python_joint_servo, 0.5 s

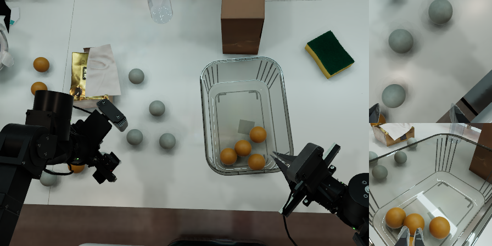R joints 22 60 20 15 -25 -13, 268 -113 135, 60 71 -36, 77 -64 2, 6. L joints -5 81 70 -68 15 37, 272 235 139, 12 -27 -95, -68 -72 12, 57. Camera 150 9 845, 25 9 -96, 3 -100 -8
right.servo_j([0.379, 1.042, 0.341, 0.264, -0.437, -0.230])
right.gripper.move(0.006)
left.servo_j([-0.080, 1.408, 1.214, -1.184, 0.258, 0.641])
left.gripper.move(0.057)

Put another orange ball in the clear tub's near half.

right.servo_j([0.380, 1.049, 0.326, 0.213, -0.415, -0.230])
left.servo_j([0.283, 1.297, 0.942, -0.973, 0.186, 0.655])
left.gripper.move(0.058)
